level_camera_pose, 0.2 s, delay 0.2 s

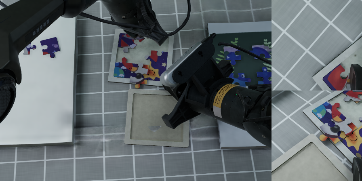R 49 695 343, -55 64 54, 71 1 71, 0. L -1 663 440, 20 96 21, 70 1 -72, 8. Camera 711, -1 90 43, 100 2 0
R512674336445564554571501571000 L500666360520596521570501428008

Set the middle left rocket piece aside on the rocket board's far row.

L502668364513596526591499458002
